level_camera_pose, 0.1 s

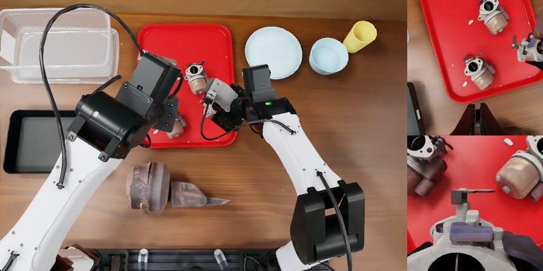R 75 777 256, -49 82 28, 47 -3 88, 66. L -68 598 204, 10 90 43, 97 1 -25, 6. Camera 877, 5 97 22, 100 -5 0
R519694314451582528547497588066 L483649301510590543597501475006

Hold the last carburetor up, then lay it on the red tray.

R518703313463591518547501589026 L482646300508588548599500484000
